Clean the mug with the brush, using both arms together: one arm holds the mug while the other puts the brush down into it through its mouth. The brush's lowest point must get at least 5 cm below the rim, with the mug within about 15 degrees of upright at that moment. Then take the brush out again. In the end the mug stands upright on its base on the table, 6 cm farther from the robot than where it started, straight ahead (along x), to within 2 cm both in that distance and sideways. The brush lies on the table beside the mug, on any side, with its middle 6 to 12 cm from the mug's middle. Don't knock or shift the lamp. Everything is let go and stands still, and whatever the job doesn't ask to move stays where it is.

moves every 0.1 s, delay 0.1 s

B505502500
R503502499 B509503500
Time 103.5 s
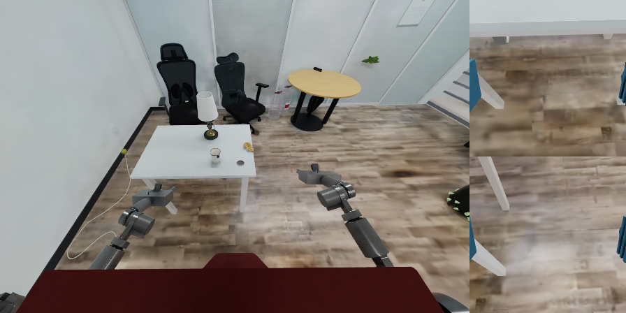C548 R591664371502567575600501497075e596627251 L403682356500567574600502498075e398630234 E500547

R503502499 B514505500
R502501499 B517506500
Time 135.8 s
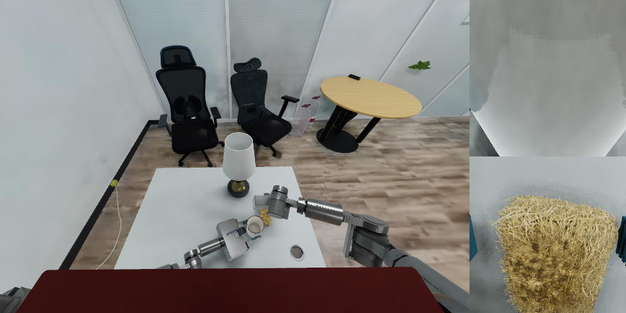C548 R535692331499598520600501502074e590610282 L519693307585534540543500410076e413631243 E500547

R502472500 L476498489
R504469503 L471493486
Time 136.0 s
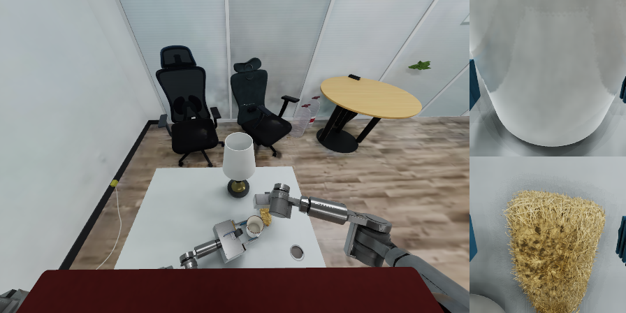C548 R535687330499598520600501502074e591609283 L515693305585534540543500410076e408631240 E500547

R506467508 L468486484
R508468511 L469479485
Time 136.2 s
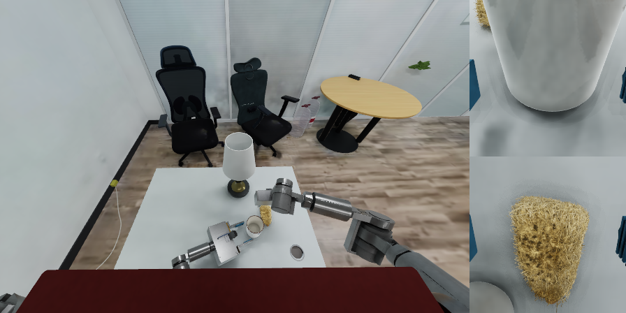C548 R536680332499598520600501502074e593607285 L509690302585534540543500410076e401631236 E500547

R506476509 L477483488
R504485506 L485489492
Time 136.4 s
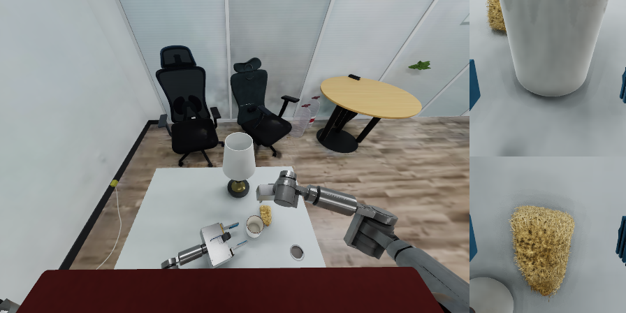C548 R538673334499598521600501501074e594605287 L503686299585534540543500410076e393630233 E500547

R502493503 L493496496
R501498501
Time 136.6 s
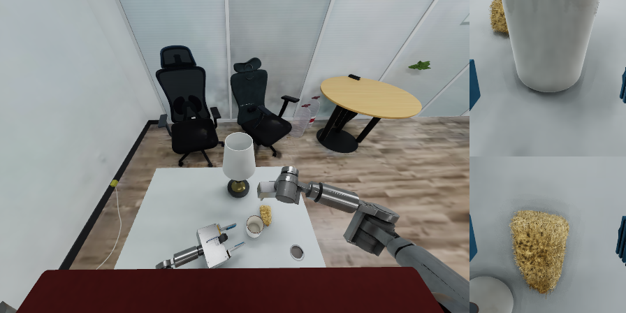C548 R538671335499598521600501501074e594604288 L501684298585534540543500410076e390630231 E500547

hold
hold
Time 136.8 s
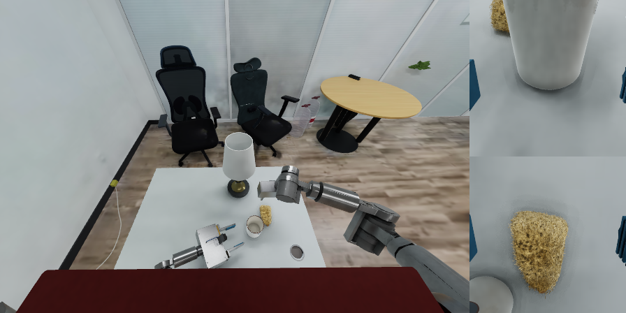C548 R539671335499598521600501501074e594603288 L500684298585534540543500410076e389630231 E500547

hold
hold
